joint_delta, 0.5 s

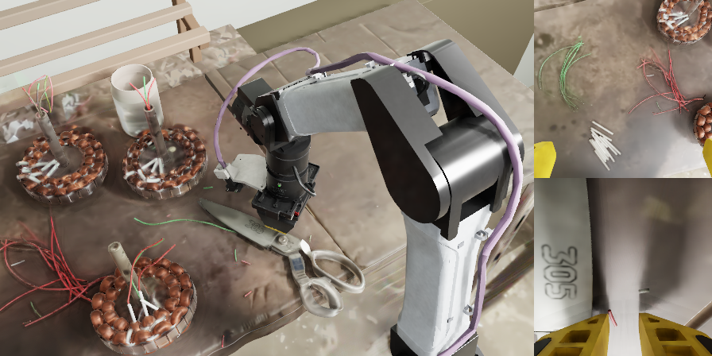R joints 14 105 62 -46 1 -33, 306 -182 13, 3 -2 -100, 72 -69 3, 19. L joints 12 77 98 -83 7 12, 276 291 307, 48 -2 -88, -2 -100 1, 94. Camera -125 2 702, 58 -21 -78, -33 -94 1

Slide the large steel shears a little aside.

R500501502480489503501
